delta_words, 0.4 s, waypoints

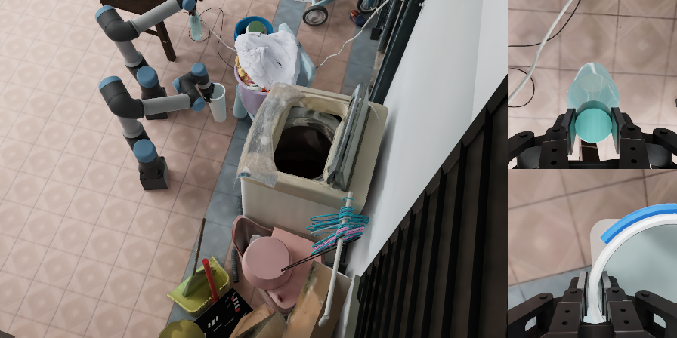R -258 2357 1667, 11 99 4, 46 -9 89, 10. L -357 2174 2167, 0 100 0, -19 0 -98, 29. Camera 2698, 0 89 46, 100 0 0

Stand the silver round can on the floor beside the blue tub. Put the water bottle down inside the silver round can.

R right 8 down 2 away 162 ccw 7 tipleft 1 close 10 L right 0 close 29
